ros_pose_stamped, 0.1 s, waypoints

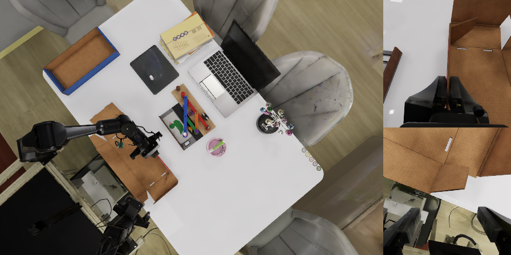R 175 -199 47, 20 3 -98, 39 -92 5, 86. L 388 -58 47, -2 -67 -74, -100 0 3, 2. Camera 533 -142 1063, 6 7 -100, 77 -64 0
right_pose: {position: {x: 0.1755, y: -0.1989, z: 0.0467}, orientation: {x: 0.974, y: 0.203, z: 0.102, w: 0.005}}
right_gripper: {position: 0.0863}
left_pose: {position: {x: 0.3876, y: -0.0584, z: 0.0467}, orientation: {x: 0.663, y: -0.656, z: 0.247, w: 0.263}}
left_gripper: {position: 0.0024}

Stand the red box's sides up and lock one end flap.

right_pose: {position: {x: 0.1755, y: -0.2007, z: 0.0395}, orientation: {x: 0.978, y: 0.188, z: 0.088, w: 0.014}}
right_gripper: {position: 0.0865}
left_pose: {position: {x: 0.3876, y: -0.0584, z: 0.0467}, orientation: {x: 0.664, y: -0.654, z: 0.248, w: 0.266}}
left_gripper: {position: 0.0000}
